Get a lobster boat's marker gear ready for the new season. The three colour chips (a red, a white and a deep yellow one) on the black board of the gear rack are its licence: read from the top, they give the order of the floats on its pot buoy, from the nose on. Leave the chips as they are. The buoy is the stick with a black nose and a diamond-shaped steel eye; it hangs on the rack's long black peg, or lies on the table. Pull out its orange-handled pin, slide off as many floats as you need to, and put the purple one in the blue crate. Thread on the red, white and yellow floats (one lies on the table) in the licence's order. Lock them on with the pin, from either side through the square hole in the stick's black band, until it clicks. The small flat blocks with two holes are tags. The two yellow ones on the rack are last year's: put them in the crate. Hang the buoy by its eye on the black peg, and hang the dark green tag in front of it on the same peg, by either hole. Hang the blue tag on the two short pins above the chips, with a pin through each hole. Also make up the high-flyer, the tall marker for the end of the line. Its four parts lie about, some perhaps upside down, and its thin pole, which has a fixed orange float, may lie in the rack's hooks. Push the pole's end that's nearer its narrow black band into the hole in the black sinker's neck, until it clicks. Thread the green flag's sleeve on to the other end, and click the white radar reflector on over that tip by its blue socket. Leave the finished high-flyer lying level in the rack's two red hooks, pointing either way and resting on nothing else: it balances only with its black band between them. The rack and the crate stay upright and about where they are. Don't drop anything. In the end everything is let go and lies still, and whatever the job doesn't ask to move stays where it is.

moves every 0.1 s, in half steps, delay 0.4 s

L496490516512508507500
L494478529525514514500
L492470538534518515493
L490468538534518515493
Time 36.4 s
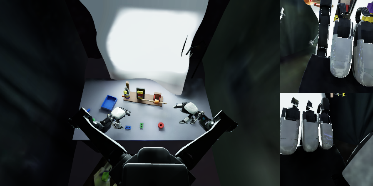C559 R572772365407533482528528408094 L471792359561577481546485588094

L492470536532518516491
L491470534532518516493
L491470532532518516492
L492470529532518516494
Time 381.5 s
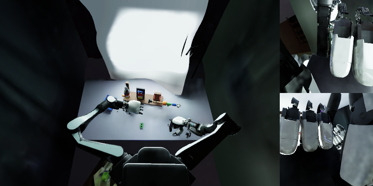C559 R562793336424540448547479414020 L491773368507599488599492491039

L520542455481502506500
L522548446478504509500
L519534459483504505500
L517528464488504503500
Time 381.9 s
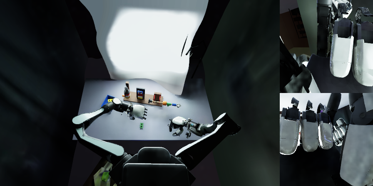C559 R562793336424540448547479414020 L496781360503596473599494489039

L511526466488502503500
L509526468489502505500
L509520472488502503500
L508518477492502502500
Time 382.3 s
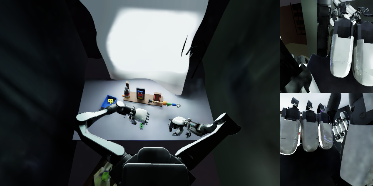C559 R562793336424540448547479414020 L499788353499592462599497489039

L505516480492500502500
L504512484494500502500
L504510486494500502500
L504510486
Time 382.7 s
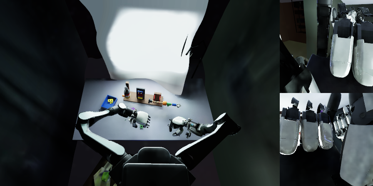C559 R562793336424540448547479414020 L501792347496590456599498488039

L504512484495500504500
L502510487
L504506493
L501502496
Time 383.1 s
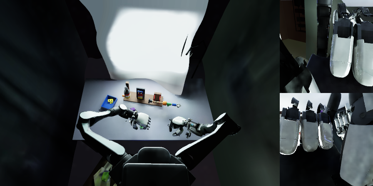C559 R562793336424540448547479414020 L501794345495588453599499488039

hold
hold
hold
hold
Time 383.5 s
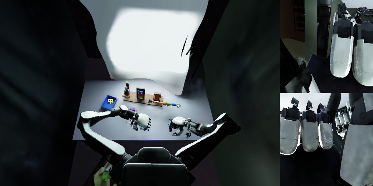C559 R562793336424540448547479414020 L502795343494587451599500488039

L501518516
L503536532
L505544540
L508538535
L507528525
L506522519
L505520517
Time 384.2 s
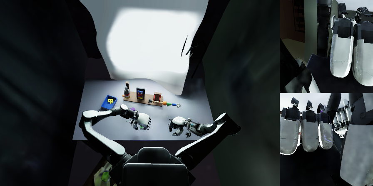C559 R562793336424540448547479414020 L502800347494587451599501488039

L504518515
L505514511
L505512509
L504510507
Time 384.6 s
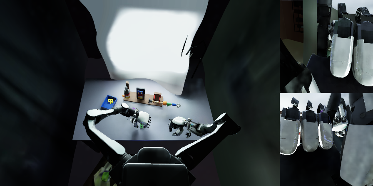C559 R562793336424540448547479414020 L503805352494587451599501488039

L502510508
L503510510
L502508508
L504508505502502499495
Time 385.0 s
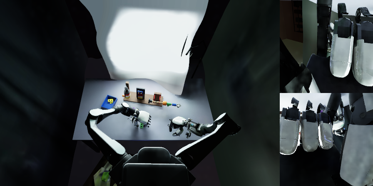C559 R562793336424540448547479414020 L503808355494587451599501488039

L504508505504500499495
L504508505504500499492
L504508505504500501492
L506508507504500501492
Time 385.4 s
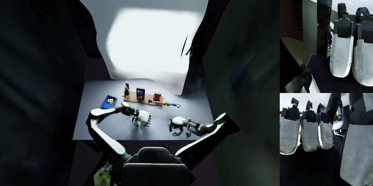C559 R562793336424540448547479414020 L503808355494586449599499488039

L508506506504500501492
L510506505504500499492
L510506505504500499492
L509506504504500499492
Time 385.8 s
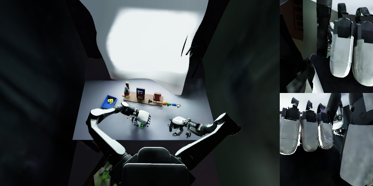C559 R562793336424540448547479414020 L502808355494586449599499488031

L511506503504500499492
L511506503502500499492
L509506504502500499495
L511506503504500499495
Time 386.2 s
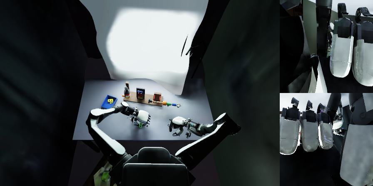C559 R562793336424540448547479414020 L502808355494586449599500487023

L511504501504500499506
L509506502
L509506504
L509506504
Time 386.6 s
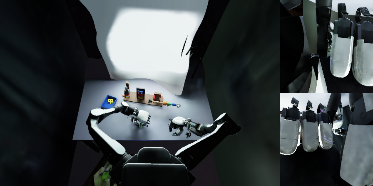C559 R562793336424540448547479414020 L502808355494586449599499487022

L509506504
L509506502
L509506502
L509506504
L509506504
L509506502
L509506502
L509506504
L509506502
L506480515
L504456528506500498500
L491428540519502492500
L471414544530504489500
L453418541535502490500
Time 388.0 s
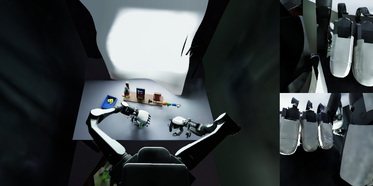C559 R562793336424540448547479414020 L502808356494586450599500487022

L450424537537502491500
L450434529536502494500
L453442524536502496500
L450454523537500498500
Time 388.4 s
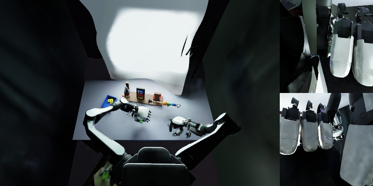C559 R562793336424540448547479414020 L502796363498593463599496485022

L448460523537500500500
L443458527535498500500
L442454531535496498500
L441444542535494492500
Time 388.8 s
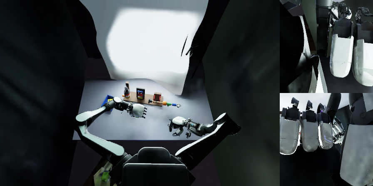C559 R562793336424540448547479414020 L495785369502599489598496481022

L441438548535494490500
L444436552534494488500
L447438553535496490500
L452446549531496493500
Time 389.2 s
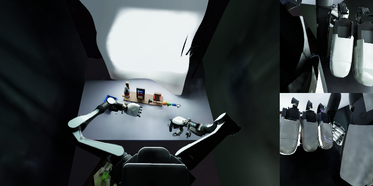C559 R562793336424540448547479414020 L486777375503599516598500479022

L458452548529496494500
L460458547528498496500
L460458547528498496500
L473474529516498497500
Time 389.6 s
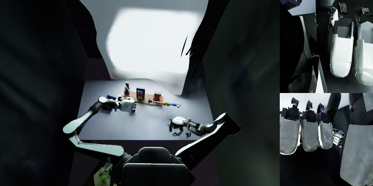C559 R562793336424540448547479414020 L477765386509591541598499480022

L486490508
L496496499
L499496496
L499496496
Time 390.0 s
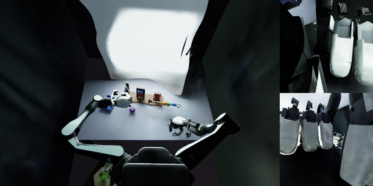C559 R562793336424540448547479414020 L470758395511580559598501481022

L497498497
hold
hold
hold
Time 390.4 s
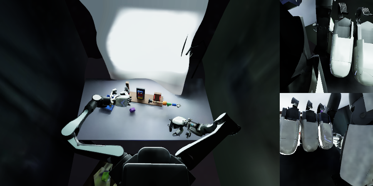C559 R562793336424540448547479414020 L470757396511579560598500482022

hold
hold
hold
L500506506498496501500
